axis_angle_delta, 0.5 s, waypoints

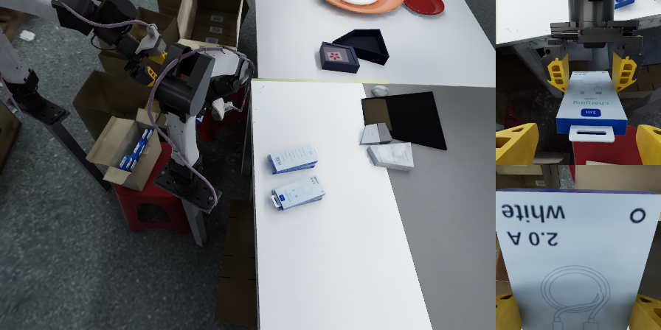R 225 -186 120, -23 71 -67, -95 -30 0, 66. L 207 -112 227, 24 -69 -68, -95 -31 -2, 66. Camera -275 -604 865, 46 17 -87, 47 -88 7

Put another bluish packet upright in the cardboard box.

right gripper: 6.1
left position: -0.2 -0.2 -3.9; rotation: 0.77 0.62 -0.11 4.9; gripper: 6.7
